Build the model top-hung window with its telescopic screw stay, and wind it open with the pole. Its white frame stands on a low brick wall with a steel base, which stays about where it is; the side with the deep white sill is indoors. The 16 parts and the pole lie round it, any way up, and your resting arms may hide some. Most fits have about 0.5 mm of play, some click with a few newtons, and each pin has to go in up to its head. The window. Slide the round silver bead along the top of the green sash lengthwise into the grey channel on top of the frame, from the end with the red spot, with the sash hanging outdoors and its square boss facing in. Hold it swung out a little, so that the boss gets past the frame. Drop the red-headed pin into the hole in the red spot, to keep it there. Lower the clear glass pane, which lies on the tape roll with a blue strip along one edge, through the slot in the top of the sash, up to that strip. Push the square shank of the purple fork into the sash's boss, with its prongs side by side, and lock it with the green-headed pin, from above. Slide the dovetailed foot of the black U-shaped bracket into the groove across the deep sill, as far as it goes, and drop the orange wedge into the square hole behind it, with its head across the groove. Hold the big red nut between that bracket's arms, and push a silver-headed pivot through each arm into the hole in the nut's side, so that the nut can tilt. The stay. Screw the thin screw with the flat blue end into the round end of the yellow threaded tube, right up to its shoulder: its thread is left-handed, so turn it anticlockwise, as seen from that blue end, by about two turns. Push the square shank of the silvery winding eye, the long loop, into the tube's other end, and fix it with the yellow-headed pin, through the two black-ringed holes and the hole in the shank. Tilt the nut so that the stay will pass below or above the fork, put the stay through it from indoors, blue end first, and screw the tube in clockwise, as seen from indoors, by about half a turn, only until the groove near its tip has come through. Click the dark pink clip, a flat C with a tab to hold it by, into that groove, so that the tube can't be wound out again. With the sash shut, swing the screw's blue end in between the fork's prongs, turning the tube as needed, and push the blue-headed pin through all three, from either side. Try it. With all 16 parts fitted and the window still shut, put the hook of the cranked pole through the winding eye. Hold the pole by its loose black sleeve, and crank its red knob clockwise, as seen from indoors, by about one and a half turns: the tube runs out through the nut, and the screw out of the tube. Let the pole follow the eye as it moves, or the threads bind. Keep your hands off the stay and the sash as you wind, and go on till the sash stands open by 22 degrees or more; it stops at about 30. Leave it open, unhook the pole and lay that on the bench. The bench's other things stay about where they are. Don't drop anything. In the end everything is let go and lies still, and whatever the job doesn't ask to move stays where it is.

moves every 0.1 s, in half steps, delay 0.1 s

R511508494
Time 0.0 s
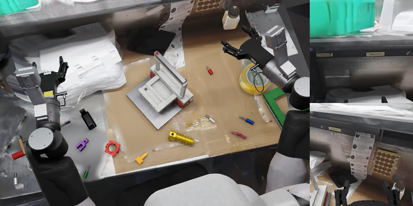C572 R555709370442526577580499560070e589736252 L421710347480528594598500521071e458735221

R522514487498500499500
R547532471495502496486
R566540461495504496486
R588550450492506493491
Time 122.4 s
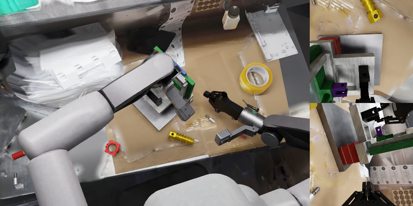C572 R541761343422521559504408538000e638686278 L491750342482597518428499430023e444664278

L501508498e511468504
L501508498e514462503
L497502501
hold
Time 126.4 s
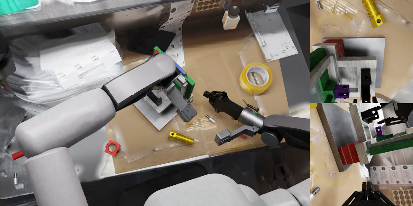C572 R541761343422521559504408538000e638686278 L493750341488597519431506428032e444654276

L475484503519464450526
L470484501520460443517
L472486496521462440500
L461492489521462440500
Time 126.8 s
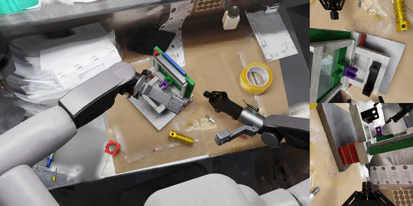C572 R541761343422521559504408538000e638686278 L489746343517592534459538417057e425659264

L454500480519460439500
L452510464515462437500
L454518452514464437500
L454524442507464436500
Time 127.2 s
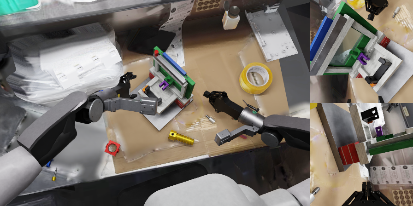C572 R541761343422521559504408538000e638686278 L481745340542572555504560420058e408671241

L453526433503464435500e474554379
L444526427499462435500e485540383
L436530422495462436500
L426532414491462439500
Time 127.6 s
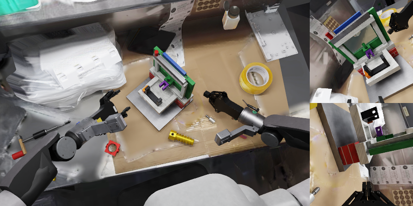C572 R541761343422521559504408538000e638686278 L471747328554546570550549429058e402680218

L418538406488460442500
L430550392484462453500
L448558384480466462500
L480564383473470475500
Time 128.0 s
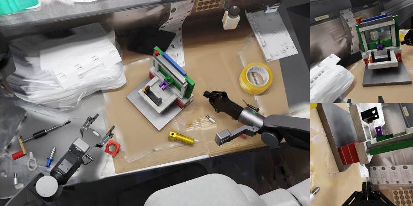C572 R541761343422521559504408538000e638686278 L457754310548531582581519445058e402679202

L501570387470474484500
L516560403471480491500
L514552418475484499500
L513534443482488502500
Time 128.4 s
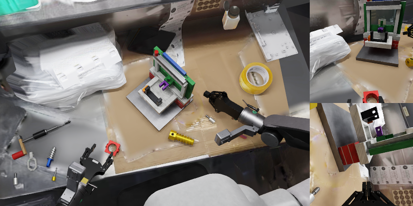C572 R541761343422521559504408538000e638686278 L456767290537543582591502458058e403677195

L509524459487492501500
L505510481493498502500
L503502493
hold
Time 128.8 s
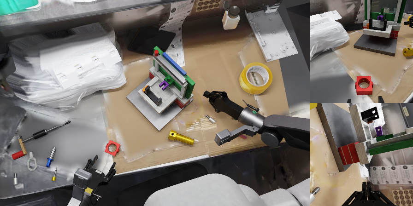C572 R541761343422521559504408538000e638686278 L458771283533550580593500462058e403676193

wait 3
L500500504
L503504510
L506510517
L507512522
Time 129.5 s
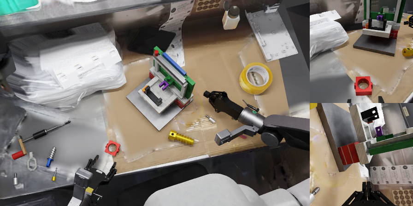C572 R541761343422521559504408538000e638686278 L458772284533550580592500462058e403676194

L504508519
L502506516
L502506516
L504506517
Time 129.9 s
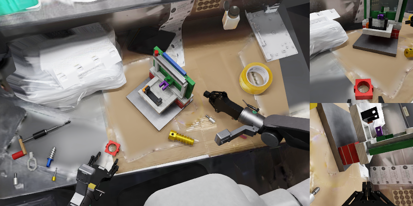C572 R541761343422521559504408538000e638686278 L459773287533550580592500462058e403679196

L500504511
L500506511
L502506511
L502504511
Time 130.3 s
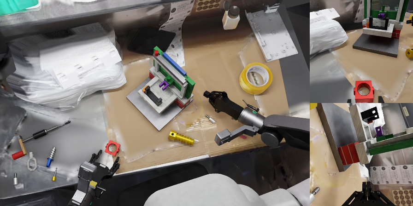C572 R541761343422521559504408538000e638686278 L460775289533550580592500462058e403681198

L501504509
L500502506500500500460
L499500504501500498460
L497500503500500500460
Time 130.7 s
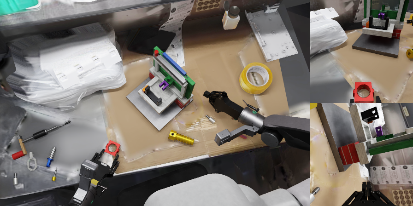C572 R541761343422521559504408538000e638686278 L461775290533550580592500462046e403682199

L497500503500500500461
L499500502500500500461
L499500502500500500461
hold
